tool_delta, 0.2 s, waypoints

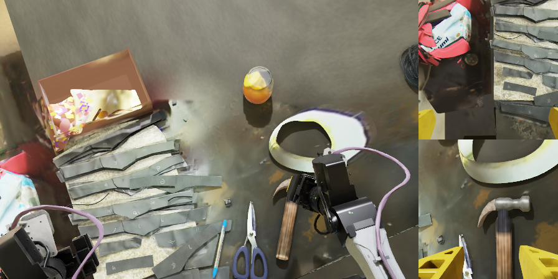R 217 1134 323, -17 87 47, 93 30 -21, 45. L -278 960 148, -19 88 44, 92 0 39, 94. Camera 1275, 0 93 36, 100 0 0

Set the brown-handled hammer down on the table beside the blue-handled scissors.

R502498497501500500501 L500500500
